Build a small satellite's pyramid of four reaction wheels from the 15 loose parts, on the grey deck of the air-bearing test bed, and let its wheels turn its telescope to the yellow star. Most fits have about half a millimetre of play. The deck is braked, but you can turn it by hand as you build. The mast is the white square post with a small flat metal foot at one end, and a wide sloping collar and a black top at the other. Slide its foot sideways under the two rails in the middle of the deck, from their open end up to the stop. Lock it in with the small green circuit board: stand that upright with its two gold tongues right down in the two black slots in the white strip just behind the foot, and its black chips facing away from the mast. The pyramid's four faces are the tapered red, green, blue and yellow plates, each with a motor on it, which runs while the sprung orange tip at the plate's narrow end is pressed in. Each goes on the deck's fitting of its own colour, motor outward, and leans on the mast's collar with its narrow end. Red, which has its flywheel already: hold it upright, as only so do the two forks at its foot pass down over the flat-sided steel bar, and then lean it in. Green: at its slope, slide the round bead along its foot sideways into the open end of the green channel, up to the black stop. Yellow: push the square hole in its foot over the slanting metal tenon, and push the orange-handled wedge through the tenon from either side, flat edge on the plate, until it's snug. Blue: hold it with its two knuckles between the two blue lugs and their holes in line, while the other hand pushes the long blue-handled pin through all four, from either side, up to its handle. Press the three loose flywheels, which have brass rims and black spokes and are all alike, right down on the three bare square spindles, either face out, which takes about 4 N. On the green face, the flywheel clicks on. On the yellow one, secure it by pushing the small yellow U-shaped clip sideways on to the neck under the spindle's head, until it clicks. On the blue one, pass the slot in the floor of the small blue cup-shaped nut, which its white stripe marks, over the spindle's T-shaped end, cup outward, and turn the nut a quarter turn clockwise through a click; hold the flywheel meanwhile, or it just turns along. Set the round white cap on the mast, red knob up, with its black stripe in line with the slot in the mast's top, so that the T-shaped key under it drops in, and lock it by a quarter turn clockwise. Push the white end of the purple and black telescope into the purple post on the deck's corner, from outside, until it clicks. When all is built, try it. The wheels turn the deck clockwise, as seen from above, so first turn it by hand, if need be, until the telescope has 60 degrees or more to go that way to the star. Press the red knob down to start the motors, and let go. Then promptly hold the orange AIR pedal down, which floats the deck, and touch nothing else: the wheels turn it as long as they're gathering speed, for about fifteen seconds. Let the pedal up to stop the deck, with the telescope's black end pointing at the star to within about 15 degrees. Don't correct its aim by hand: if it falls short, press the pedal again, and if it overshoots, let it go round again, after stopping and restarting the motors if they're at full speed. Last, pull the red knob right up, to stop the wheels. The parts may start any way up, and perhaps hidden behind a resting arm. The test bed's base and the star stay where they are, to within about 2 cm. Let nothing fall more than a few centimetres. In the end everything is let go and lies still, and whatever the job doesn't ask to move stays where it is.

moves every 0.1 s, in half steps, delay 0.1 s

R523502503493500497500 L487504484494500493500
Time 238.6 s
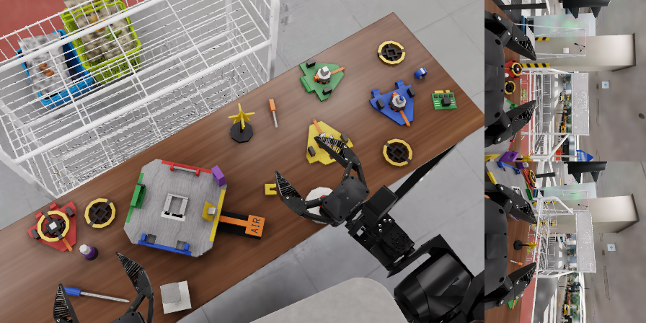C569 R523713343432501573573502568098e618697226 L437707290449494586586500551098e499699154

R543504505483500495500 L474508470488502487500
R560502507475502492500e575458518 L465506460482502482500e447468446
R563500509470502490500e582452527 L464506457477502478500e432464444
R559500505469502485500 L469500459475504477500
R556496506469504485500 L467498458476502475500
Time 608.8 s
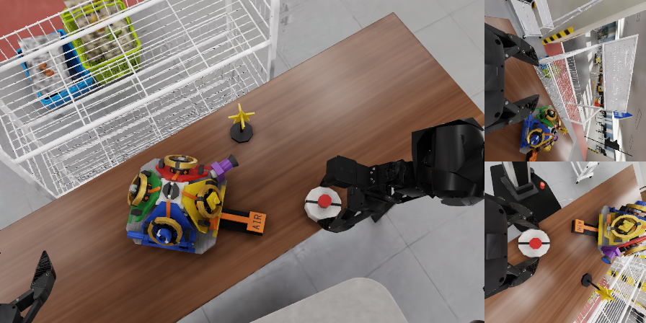C569 R543760327449586506511500599075e639649304 L410713295500543590600500500076e433671155

R501502498500500500485
R501502498500500500485
R501474498
R503448499
R497412507
R495394507
R493386508
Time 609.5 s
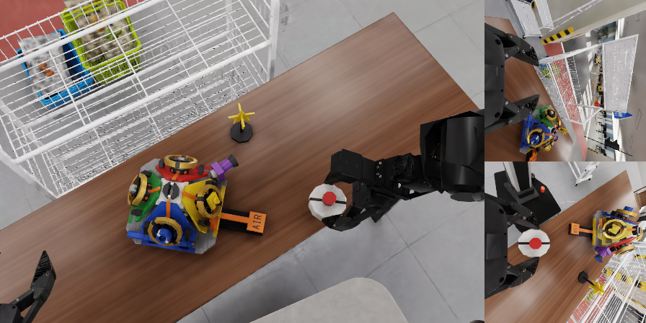C569 R544749325449586505511501599075e642643302 L410713295500543590600500500076e433671155

R493386506
R493402506
R494418508
R495454507
R497480507
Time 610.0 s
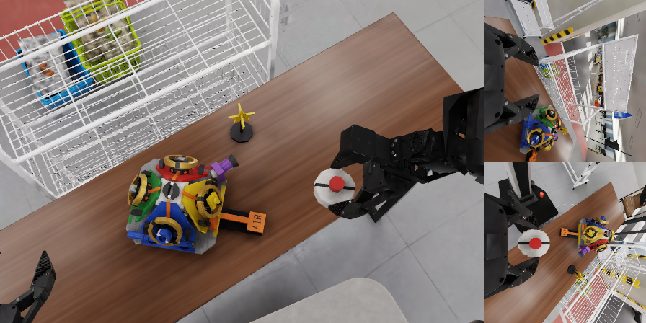C569 R543727326449586505511501599075e646634297 L410713295500543590600500500076e433671155

R500496500
hold
hold
R499496502
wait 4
R492498503e496504505
R472496510498496506490e489514515
R441492521496490516490e482526529
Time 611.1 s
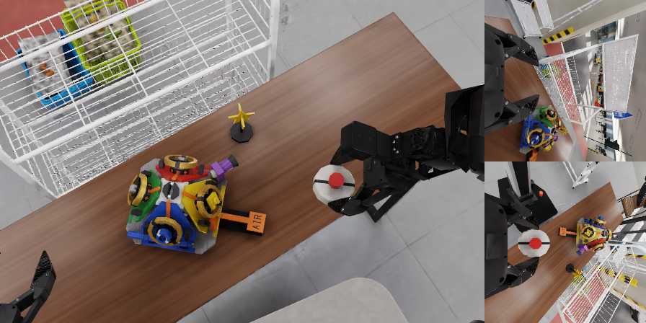C569 R542725327448585505510501599075e645634298 L410713295500543590600500500076e433671155

R416486530495486522490e471536540
R398482534495482524490e457544552
R380476533495476528490e443548559
R369470530497470529490e428550564
R365470523498464527490e414548568
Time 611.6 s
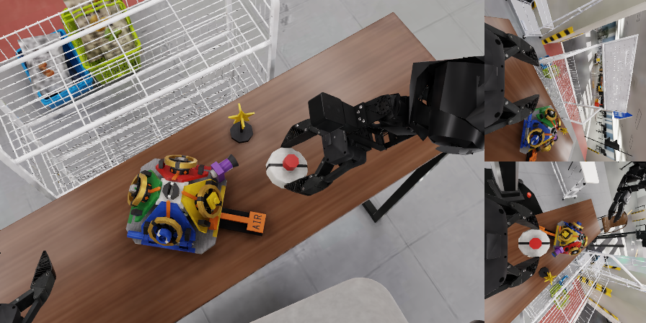C569 R517720333431572490491505599075e634644309 L410713295500543590600500500076e433671155

R363468508498458525490e396542568
R370474496502452520490e385534563
R379478483507446514490e373526556
R392486473512444507490e366516547
R406494466516442502490e362506536
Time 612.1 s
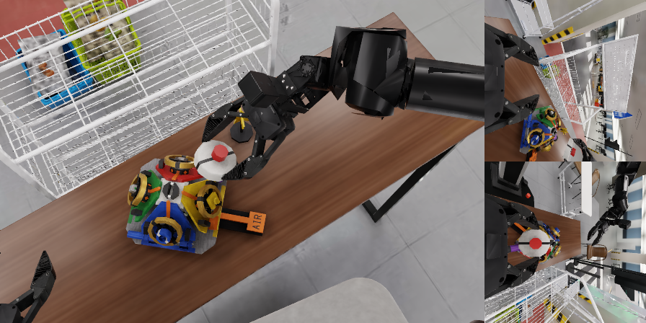C569 R485713331431560459448498586075e607653324 L410713295500543590600500500076e433671155

R425502461519440497490e360496525
R444508464521440491490e363488513
R459512473523444486490e370482501
R472512480527450483490e380478492
R483508489527456483490e396476485
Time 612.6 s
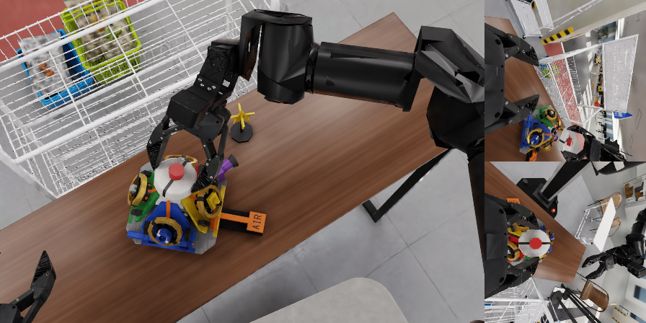C569 R470714321464573442411492545075e574651329 L410713295500543590600500500076e433671155

R491506496525462482490e411478481
R495504502521470485490e426480480
R495502502515478489490e447486482
R498502504510488491490e468492489
R499502502503496497490e487496495
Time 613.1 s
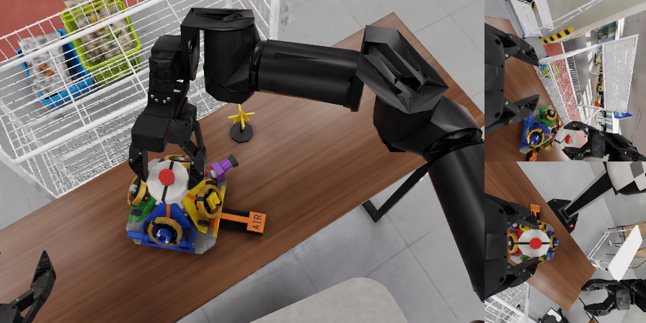C569 R469715320491586449401499516075e556647325 L410713295500543590600500500076e433671155

hold
hold
hold
hold
R498512499
R498520499
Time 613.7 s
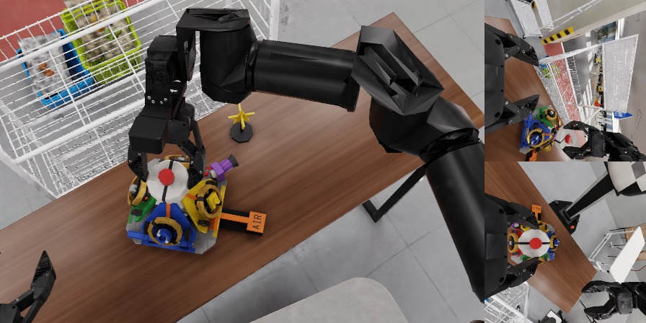C569 R469715320492586450401499515075e554646325 L410713295500543590600500500076e433671155

R499524497
R499516497
R499512497
R499514497
R501518498
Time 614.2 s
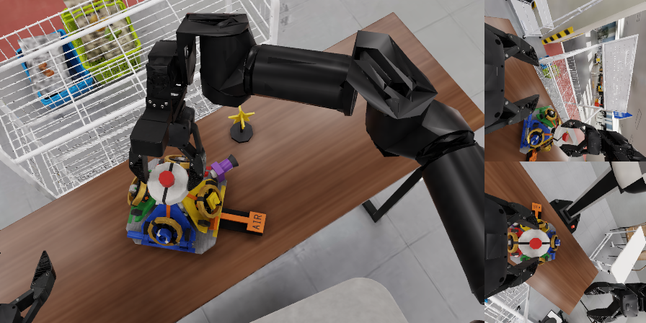C569 R469719320491586450401499516075e553648324 L410713295500543590600500500076e433671155

R501518498
R501516498
R500510496
R500504496
hold
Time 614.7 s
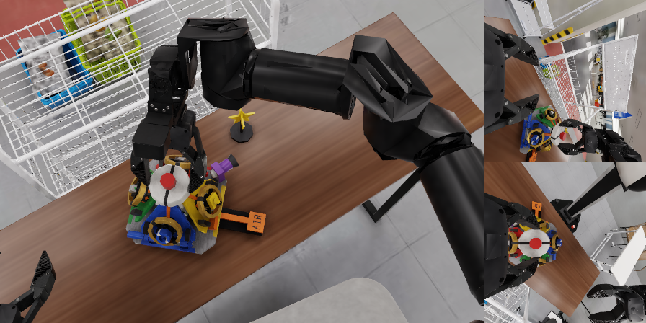C569 R469722320491586450401499516075e553650324 L410713295500543590600500500076e433671155

hold
R500504496
R499506493499500497490
R499508493
R500510496
R502506501
hold
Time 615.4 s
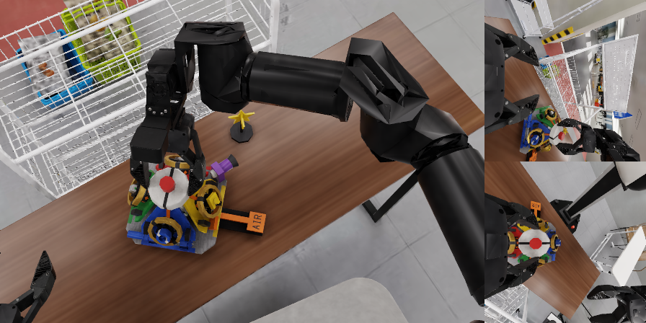C569 R469723319492586450401500516075e552650323 L410713295500543590600500500076e433671155

hold
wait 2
R500504500
R500506500497500501490
R500508500
R500508500
